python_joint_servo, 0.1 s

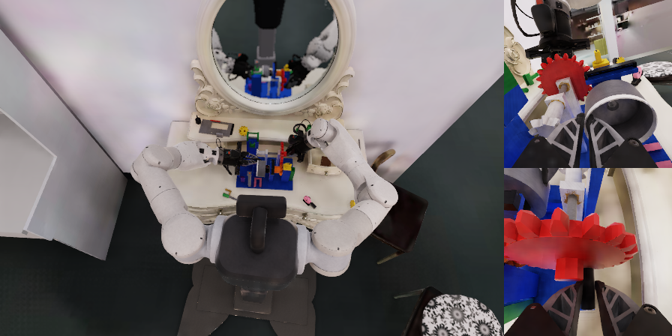R joints -26 -46 22 -78 14 22 67, 494 -124 89, 8 50 -86, 100 0 9, 15. L joints -1 -54 51 -75 -74 -50 -31, 441 15 102, 5 -97 -24, -96 2 -26, 2. Camera -199 12 1242, 47 2 -88, 6 -100 1
right.servo_j([-0.461, -0.799, 0.388, -1.358, 0.244, 0.375, 1.165])
right.gripper.move(0.015)
left.servo_j([-0.012, -0.948, 0.893, -1.316, -1.286, -0.866, -0.539])
left.gripper.move(0.002)

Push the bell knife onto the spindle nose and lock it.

right.gripper.move(0.012)
left.servo_j([-0.017, -0.930, 0.895, -1.350, -1.150, -0.896, -0.408])
left.gripper.move(0.000)
